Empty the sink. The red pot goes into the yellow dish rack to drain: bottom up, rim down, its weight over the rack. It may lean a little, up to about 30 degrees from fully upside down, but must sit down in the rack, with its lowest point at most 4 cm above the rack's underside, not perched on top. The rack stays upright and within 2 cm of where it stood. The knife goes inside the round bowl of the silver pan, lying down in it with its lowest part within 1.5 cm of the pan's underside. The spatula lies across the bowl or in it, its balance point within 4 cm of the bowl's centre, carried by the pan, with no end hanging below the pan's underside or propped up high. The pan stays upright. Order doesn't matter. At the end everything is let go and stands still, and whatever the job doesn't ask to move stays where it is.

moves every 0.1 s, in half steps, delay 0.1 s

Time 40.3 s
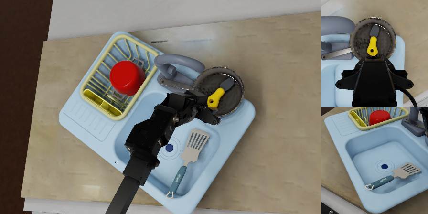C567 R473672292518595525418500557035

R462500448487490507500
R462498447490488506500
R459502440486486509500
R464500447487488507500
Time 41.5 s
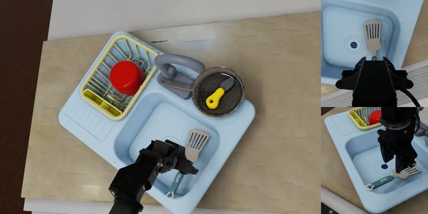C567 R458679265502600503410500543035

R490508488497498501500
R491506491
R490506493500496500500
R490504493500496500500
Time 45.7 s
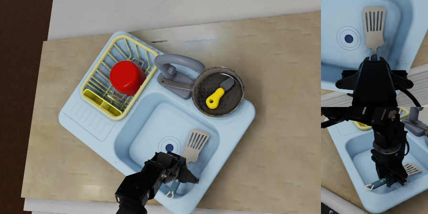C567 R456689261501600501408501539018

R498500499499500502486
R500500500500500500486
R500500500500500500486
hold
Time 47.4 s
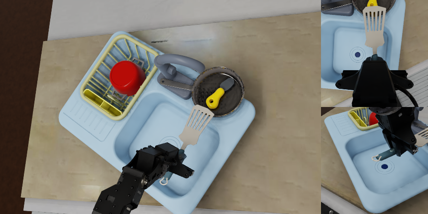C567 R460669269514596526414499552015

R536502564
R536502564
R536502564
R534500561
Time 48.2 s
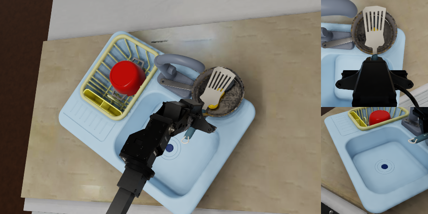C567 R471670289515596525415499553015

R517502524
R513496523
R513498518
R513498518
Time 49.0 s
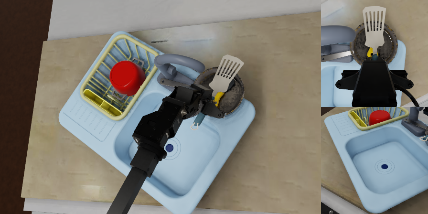C567 R475672295515596525415499553015

R505492507
R503494504
R504494505
R504490505
R503492504
R504492505
R504492505
R503494504
R502492505
R503492504
R502492505
R504494505
R503494504
R503492504
R503492504
R502494505
R504492505
R503492504
R502494505
R504492505
R503492504
R502494505
R503494504
R502494505
R504502505
R503510504
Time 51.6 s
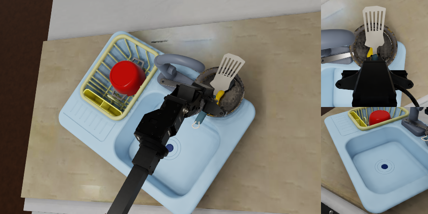C567 R476673296515596525415499553015

R502512501
R502512501
R505512503
R504512505
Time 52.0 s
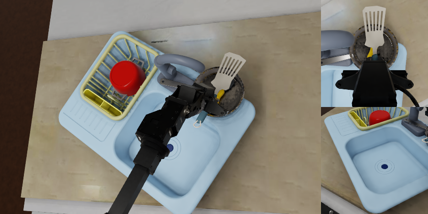C567 R476674297516595527415499553015

R505516503
R504508502
hold
hold
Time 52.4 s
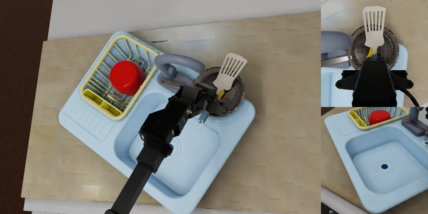C567 R477676297516595527415499553015

hold
hold
R500502500501502498514
R501498503501502498514
R500500500501500498511
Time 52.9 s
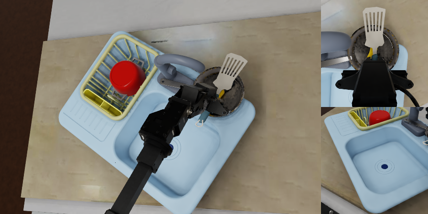C567 R477676297516595528415499553021

hold
hold
hold
hold
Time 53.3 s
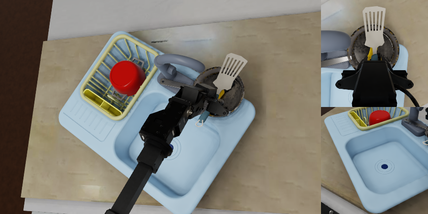C567 R477677297516595528415499553027

R486466479
R470436457
R456444446
R456464441
R453482444
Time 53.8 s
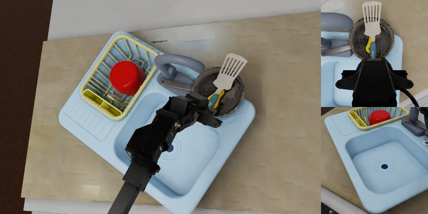C567 R473670289517595528416499554027

R466486462
R471486469
R474488468
R474488468
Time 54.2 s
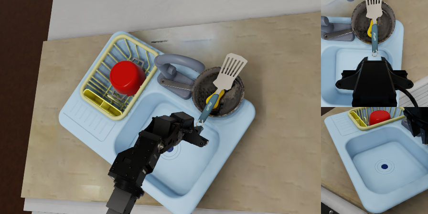C567 R467668281516595527416499554027

R479490475
R482492479
R484492483
R488492485
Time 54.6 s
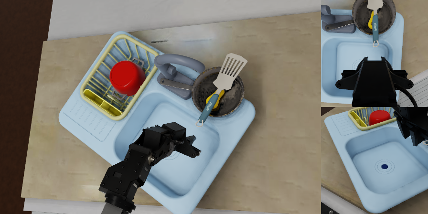C567 R463667277516595528416499554027

R486492484
R486494484
R485494485
R489496490
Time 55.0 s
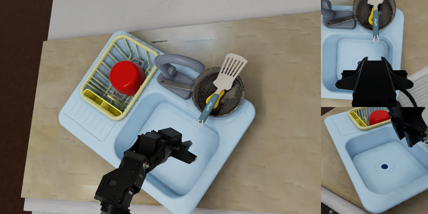C567 R462667275516595528416499554027

R494494495
R496496495
R495498497
R495496497
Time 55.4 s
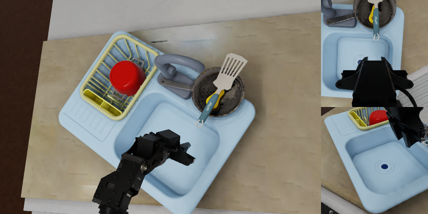C567 R461667274516595528416499554027

R497496496
R496496498
R496496495
R496496495
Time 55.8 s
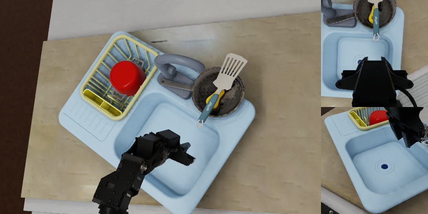C567 R461667274516595528416499554027

R497496496
R496496498
R496496498
R495496497
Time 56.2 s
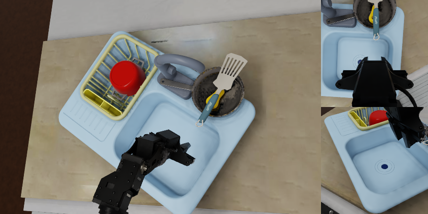C567 R461667274516595528416499554027

R496496498
R497498496
R496496498
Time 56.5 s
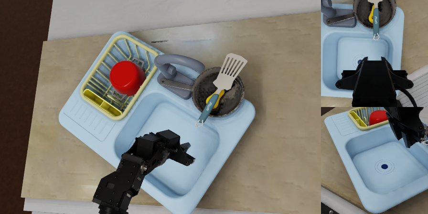C567 R461667274516595528416499554027

R496494498
R495496497
R496496498
R496496498
R497496496
R495496497
R496496498
R496496498
R496496498
R496496498
R495496497
R497496496
R495496497
R495496497
R497496496
R496496498
R496496498
R497496496
R497496496
R496496498
done
